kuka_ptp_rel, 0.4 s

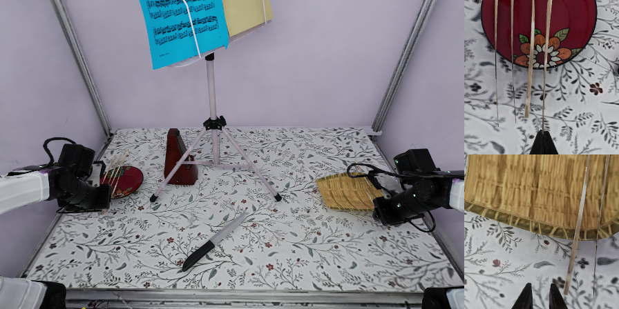R joints 4 67 38 -38 -2 -7, 254 -373 78, 39 6 -92, 20 -98 2, 13. L joints -4 73 40 -30 -4 -9, 290 393 81, 46 5 -88, 10 -100 0, 1. Camera -177 8 663, 76 2 -65, 2 -100 -2

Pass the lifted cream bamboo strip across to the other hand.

R: PTP_REL {A1 6.16, A2 -0.03, A3 1.84, A4 -1.10, A5 -1.61, A6 -1.04}
R: GRIP(15.0)
L: PTP_REL {A1 -1.28, A2 -13.25, A3 -3.92, A4 -8.95, A5 2.42, A6 4.47}
L: GRIP(0.0)
